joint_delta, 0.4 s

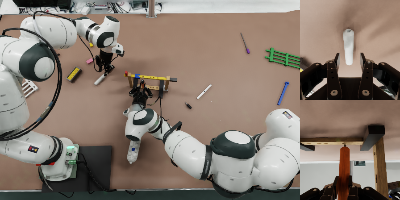R joints 117 63 -49 -99 -42 135 -52, 361 70 95, 93 -12 -33, 12 99 -1, 21. L joints -19 37 -10 -102 14 108 5, 470 323 52, -38 32 -87, -65 -76 1, 44. Camera -85 30 1055, 34 0 -94, -1 -100 0

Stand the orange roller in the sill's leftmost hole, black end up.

R499503502500500502502479 L500500500500500500500499
